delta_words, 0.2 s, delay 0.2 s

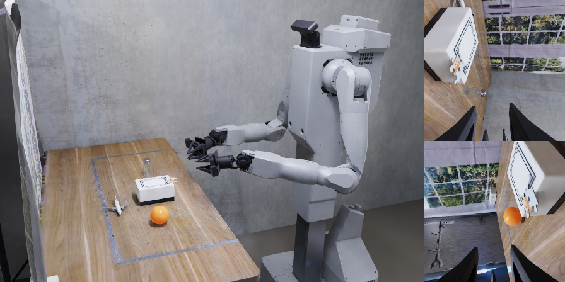R -107 740 1827, -64 18 -75, 11 98 14, 32. L -62 734 1699, -97 16 16, -16 -99 2, 32. Base. Camera 914, 0 34 94, 100 0 0

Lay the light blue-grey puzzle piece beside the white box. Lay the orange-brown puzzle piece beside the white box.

R left 19 down 27 tipnear 3 cw 2 tipleft 2 close 1 L left 17 down 37 ccw 1 tipleft 3 close 1 B500500500
